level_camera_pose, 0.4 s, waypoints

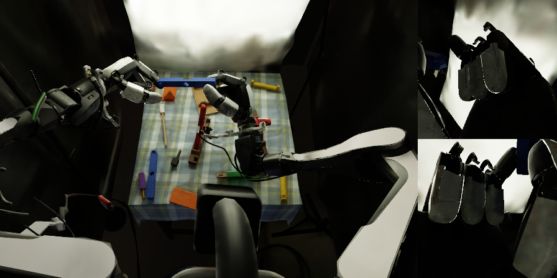R 5 508 456, -41 -90 14, -15 -9 -98, 13, tips 45 91 65, 46 52 71, 24 75 6, 38 73 -9, 50 73 -26. L -129 553 468, 100 3 1, -1 16 99, 31, tips 38 -100 72, 39 -43 75, 23 -73 11, 38 -73 -4, 48 -73 -18. Camera 755, 1 86 50, 100 -1 0
R501627364459410514485491402013t500500500i500500500m500500500r500500500l500500500 L468638367600503501499516599031t500500500i500500500m500500500r500500500l500500500

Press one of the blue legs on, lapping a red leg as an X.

R502624364460409512483495402000 L468632369599486490511509599037i500499500
